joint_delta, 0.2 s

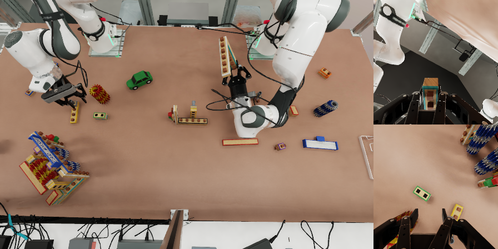R joints 4 -3 -3 -154 20 163 -49, 467 -517 138, 22 11 -97, 51 -86 2, 58. L joints -18 50 -1 -89 -40 45 -58, 296 242 236, -97 -14 17, 4 -86 -50, 32. Camera 839 24 935, -32 0 -95, -1 100 0

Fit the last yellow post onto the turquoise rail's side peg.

R481556478521517540542501 L500500500500500500500468
